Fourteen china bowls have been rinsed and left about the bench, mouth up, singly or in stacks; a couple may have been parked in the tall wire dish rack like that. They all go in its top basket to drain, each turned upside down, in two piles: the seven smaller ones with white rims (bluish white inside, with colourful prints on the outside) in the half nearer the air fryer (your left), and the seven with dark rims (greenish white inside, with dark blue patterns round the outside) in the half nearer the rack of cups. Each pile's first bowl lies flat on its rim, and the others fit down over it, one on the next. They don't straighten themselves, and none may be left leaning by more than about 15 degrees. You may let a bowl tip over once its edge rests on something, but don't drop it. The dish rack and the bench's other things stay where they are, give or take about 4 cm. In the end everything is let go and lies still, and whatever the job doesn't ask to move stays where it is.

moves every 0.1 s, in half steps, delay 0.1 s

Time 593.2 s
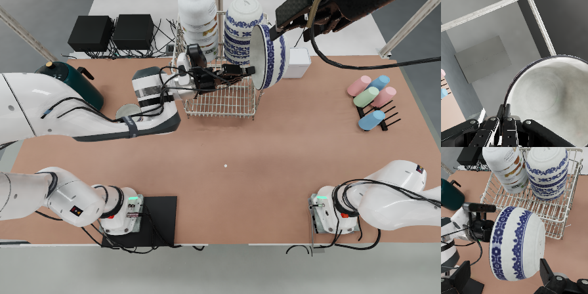C569 R532565336458583537589531533089e647566249 L525602353598482509487410458004e383564270

L496496500
L494498494
L494498494
L494498494
L494498494
L494498494
R496504506498502498500 L494498494
R496508510 L494498494
R496514518 L494498494
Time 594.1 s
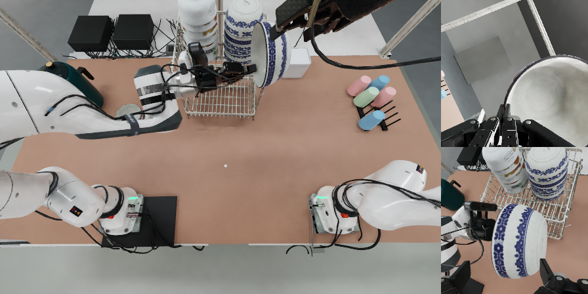C569 R533565336458583538589531533089e647566250 L526602354598481509487410459004e384564272

R494522522 L494498494
R492526524498502500500 L494500494
R490528524 L496500496
R492522518
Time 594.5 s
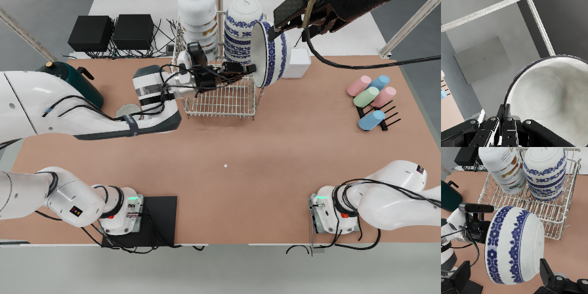C569 R532567338459583538590530531089e647566250 L525601353598481509487410458004e383564271

R494522514
R494520510
R494518508
R494518510
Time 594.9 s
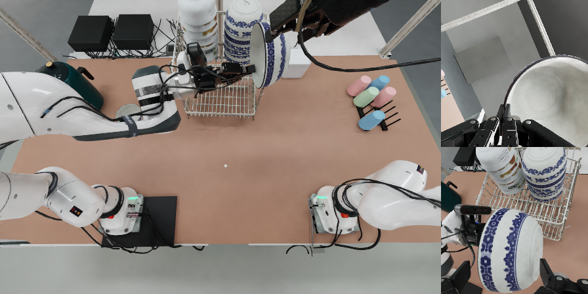C569 R532570340459583538590531531089e647566250 L525601353598482509487410459004e383564270

R494518510
R496514508
R496514506
R496512506
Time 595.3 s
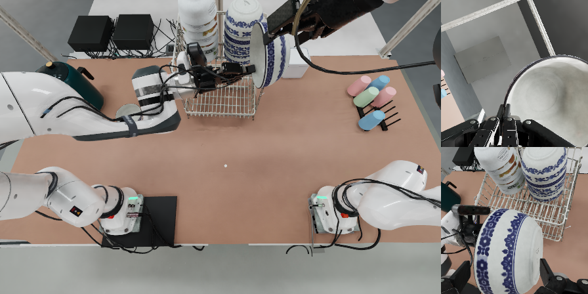C569 R531572341459583538590531531089e647566250 L525601353598482509487410459004e383564270

R496510504
R496506504
R496504502
R496504502
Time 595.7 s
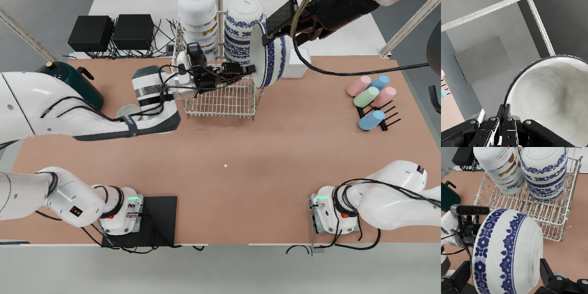C569 R531573342459583538590531531089e647566250 L525601353598482509487410459004e383564270

R498504502
R498504502
R498504502
hold
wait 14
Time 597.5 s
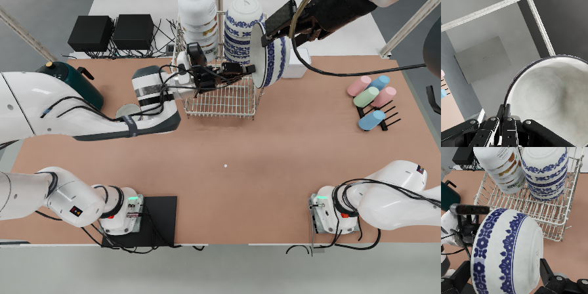C569 R531573342459583537590531531089e647566250 L525601353598482509487410459004e383564270

hold
R500498500500502500460
R500498500500502500460
R500498500500502500460
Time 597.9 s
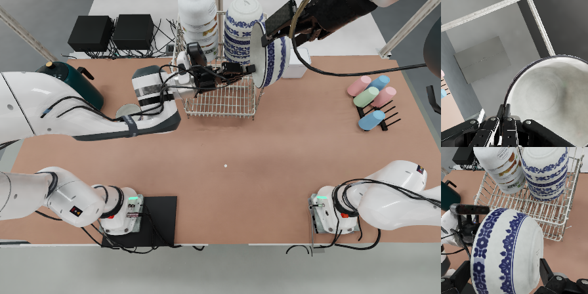C569 R531573342458583537590531531083e647566250 L525601353598482509487410459004e383564270

R502500502500502498460
R502500500500502498460
R502500500500502498460
hold
